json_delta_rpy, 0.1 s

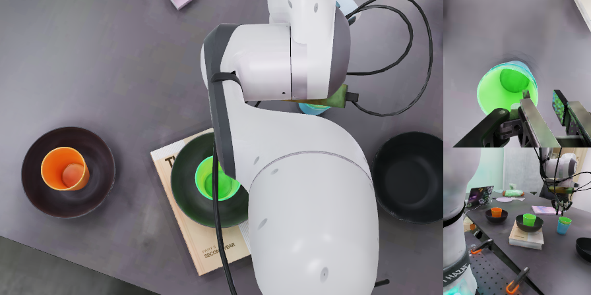R 686 37 132, -2 -14 -99, -7 99 -13, 31. Camera 335 88 1061, 21 5 -98, 25 -97 0

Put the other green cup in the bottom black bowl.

{"arm": {"position": {"x": 0.1, "y": 0.0, "z": -3.0}, "rotation": {"roll": 0.0, "pitch": 0.1, "yaw": -0.1}}}
